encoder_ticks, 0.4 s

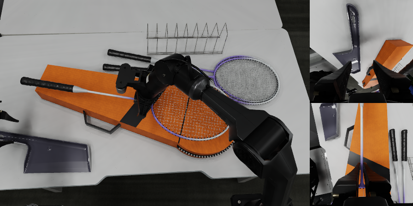R joints 40 117 -97 16 59 -48, 340 22 151, 6 37 -93, 97 -23 -3, 8. L joints 42 100 -58 -26 63 -24, 267 410 114, 16 -38 -91, 95 -19 25, 58. Camera -1 6 908, 39 -4 -92, -5 -100 2
2502,3379,950,2234,2719,1507,8,2531,3183,1392,1755,2768,1772,58

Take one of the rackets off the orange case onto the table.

2495,3369,932,2230,2731,1511,0,2531,3183,1392,1755,2768,1772,58
